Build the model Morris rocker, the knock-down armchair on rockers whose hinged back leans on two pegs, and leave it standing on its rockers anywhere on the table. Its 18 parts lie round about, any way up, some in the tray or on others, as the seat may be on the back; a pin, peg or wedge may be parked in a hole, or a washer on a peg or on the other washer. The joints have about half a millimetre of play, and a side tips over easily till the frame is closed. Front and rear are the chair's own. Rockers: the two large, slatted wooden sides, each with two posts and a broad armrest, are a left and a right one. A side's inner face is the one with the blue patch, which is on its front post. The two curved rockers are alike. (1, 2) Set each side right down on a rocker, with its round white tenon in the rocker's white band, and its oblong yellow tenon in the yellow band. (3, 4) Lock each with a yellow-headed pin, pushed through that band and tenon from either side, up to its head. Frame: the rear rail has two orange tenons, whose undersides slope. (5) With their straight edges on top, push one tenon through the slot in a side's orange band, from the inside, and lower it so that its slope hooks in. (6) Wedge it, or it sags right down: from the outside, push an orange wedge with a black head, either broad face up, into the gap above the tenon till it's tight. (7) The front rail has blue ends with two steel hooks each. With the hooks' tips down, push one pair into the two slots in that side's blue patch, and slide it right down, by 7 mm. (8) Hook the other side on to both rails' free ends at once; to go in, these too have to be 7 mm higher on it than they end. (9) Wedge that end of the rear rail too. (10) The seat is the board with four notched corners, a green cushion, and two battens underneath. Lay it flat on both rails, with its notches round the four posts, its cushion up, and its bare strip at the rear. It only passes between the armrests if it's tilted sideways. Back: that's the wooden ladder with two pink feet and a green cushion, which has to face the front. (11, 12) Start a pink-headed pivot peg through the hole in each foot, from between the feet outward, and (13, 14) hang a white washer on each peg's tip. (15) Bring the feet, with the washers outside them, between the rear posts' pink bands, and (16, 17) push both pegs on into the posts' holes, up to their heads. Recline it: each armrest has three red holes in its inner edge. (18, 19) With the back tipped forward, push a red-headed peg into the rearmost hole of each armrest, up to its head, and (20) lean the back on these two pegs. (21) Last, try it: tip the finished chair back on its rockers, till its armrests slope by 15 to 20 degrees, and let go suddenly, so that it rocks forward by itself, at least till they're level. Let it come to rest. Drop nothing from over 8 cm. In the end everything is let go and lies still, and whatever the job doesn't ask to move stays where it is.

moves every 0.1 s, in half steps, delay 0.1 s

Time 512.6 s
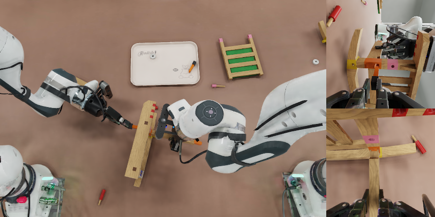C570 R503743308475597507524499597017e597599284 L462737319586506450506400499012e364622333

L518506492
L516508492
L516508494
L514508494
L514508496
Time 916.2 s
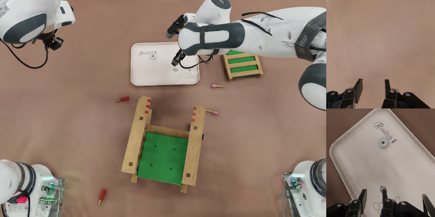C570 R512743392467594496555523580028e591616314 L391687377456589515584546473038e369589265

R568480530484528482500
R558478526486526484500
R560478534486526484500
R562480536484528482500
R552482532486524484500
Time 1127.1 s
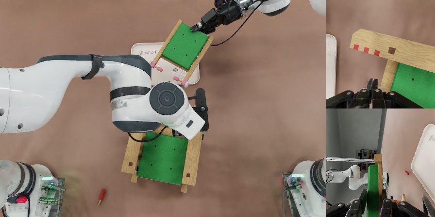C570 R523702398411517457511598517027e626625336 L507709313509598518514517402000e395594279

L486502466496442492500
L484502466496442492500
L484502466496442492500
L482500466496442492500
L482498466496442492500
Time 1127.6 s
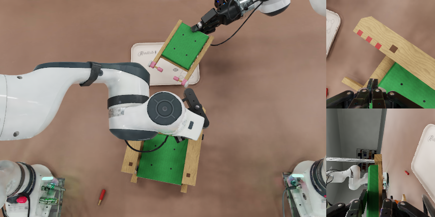C570 R523702398411517457511598517027e626625336 L504711308508598518548512413000e394593277

L482498466496444492500
L482498464498444494500
L482500464498444494500
L482500462498442494500
L482500462498442492500
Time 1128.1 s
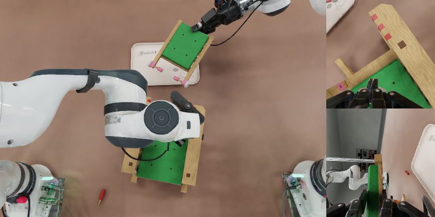C570 R523702398411517457511598517027e626625336 L501712303506598517575507434000e392593275

L482498464498442492500
L480498464498444492500
R496498488506494496490 L480498466498444494500
R490496478512490492490 L482498466498446494500
R480492460520480488490 L484496470500452494500
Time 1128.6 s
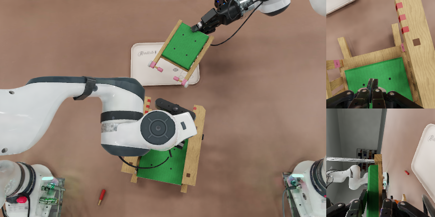C570 R523702398412518456511598517027e625624336 L498714298504598517593502464000e391592273

R470490446528474484490 L486496474500460496500
R462488436536468482490 L490502480500474496500
R460486434540466482490 L494508486502484498500
R460490436542466482490 L498520488502490498500
R460492440544468484490 L504530490502494498500
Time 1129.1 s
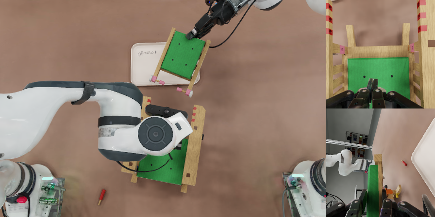C570 R517698386424533445515592535027e621619331 L495716296503599517598501479000e390592273

R464498444542470486490 L510540490
R466504448538472490490 L514550492
R474516452526478494490 L518556496
R480528456514482498490 L520558498
R488542460502488500490 L520552498
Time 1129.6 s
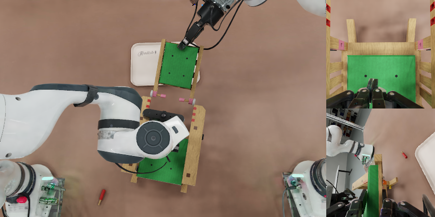C570 R511697375436547439512584552027e615615326 L494723295502599516598501480000e392593274

R492552464492492502490 L520544500
R492556466486492504490 L520528502
R488554470484492506490 L520516506
R486544478486494508490 L520508508504498496500
R484536484488494510490 L520504508506498496500
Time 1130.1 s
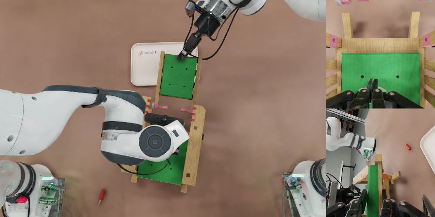C570 R511704368439543434511588546027e614617328 L494728294502599515598501480000e396594276

R484524488488496510490 L520504508506498496500
R482516490490496510490 L520504506504498496500
R482512494490498510490 L518506504
R480508500492498510490 L514506502
R480508500492500510490 L512504500
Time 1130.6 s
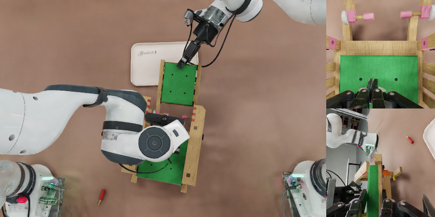C570 R511709364440538430510591541027e614620330 L495728295504598517598500481000e396594277

R478508500490500510490 L510502498
R478508500490500512490 L508498496
R478504504492500512490 L502498498
R478500508494500512490
R478496512496502512490 L496498502
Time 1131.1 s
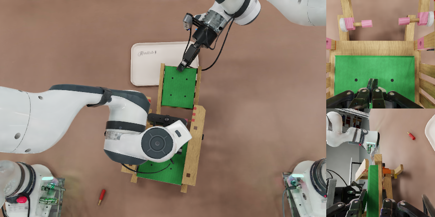C570 R511711362441536428510592538027e613622332 L497729295504598517598499481000e398595277

R478492512496502510490 L496498502
R478492512496502510490 L496498500
R480492512496502510490 L496498500
R482496510496502510490 L496498500
R490498510498502508490 L496498500
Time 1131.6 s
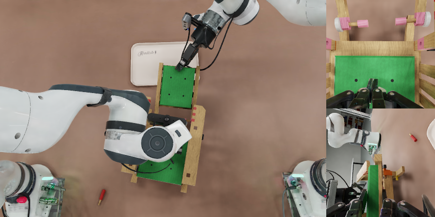C570 R509710363440534428507593537027e613623333 L497729295504598517598499481000e398595277

R496500506 L496498500
L496498500
L496498500
R500498496 L496498500
R500498496
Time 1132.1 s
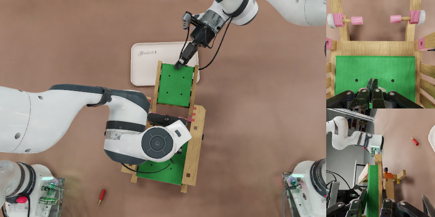C570 R508710364438531428505593536027e614625334 L497729295504598517598500481000e398595277

R500500496
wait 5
L498500500
L498506500
L496510500
L496514500
L496518500
L498520498
L498520498
R502502498 L500520498
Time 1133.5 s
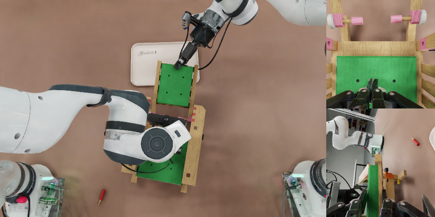C570 R508710364438531428505593536027e614625334 L496729295503598518598500480000e398595277

R502504498 L502520498
R502504498 L502518498
R502504498 L504518498
L504518498
L504518498
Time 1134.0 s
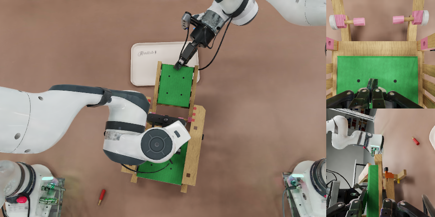C570 R508710364438532428505593536027e614624334 L496729295503598518598501481000e398595278

L504516498
L506514498
L504508500
L504504502
hold
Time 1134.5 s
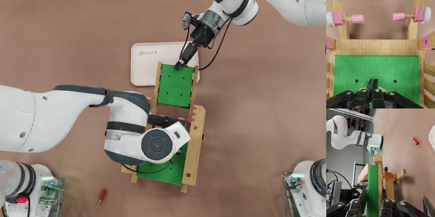C570 R508710364438532428506593537027e614624334 L496731295503598517598500481000e399595278

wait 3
R500500498
R498500494498500498490
R498500492
R496500490
R498500492
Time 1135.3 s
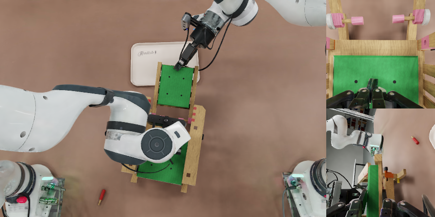C570 R508711363439532428506593536027e613624333 L496731295504598517598500481000e399595278

R498498496
hold
hold
hold
hold
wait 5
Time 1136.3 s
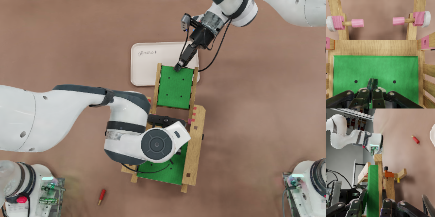C570 R508710362439532428506593536027e613624333 L496731295504598517598500481000e399595278

hold
hold
hold
R500500500498500500490
hold
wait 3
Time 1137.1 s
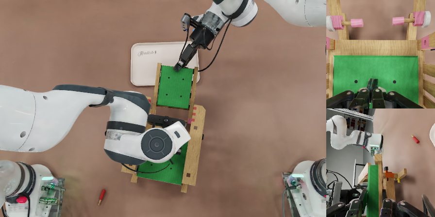C570 R508710362439532428507593535027e613624333 L496731295504598517598500481000e399595278

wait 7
R500500498
R500500496
R498500494
R498500492
R498498490
R496498488
R496498488
R496496486
R496496488
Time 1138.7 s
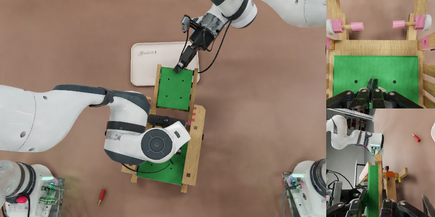C570 R507711361439531427507594534027e613624333 L496731295504598517598500481000e399595278

R496496488
R496496490
R496496492
R496496494
R494496496
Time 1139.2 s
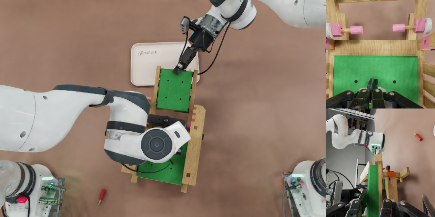C570 R507711359439530427506594533027e613624333 L496731295504598517598500481000e399595278

R494498498
R492498500
R492500500
R490502502
R490502502
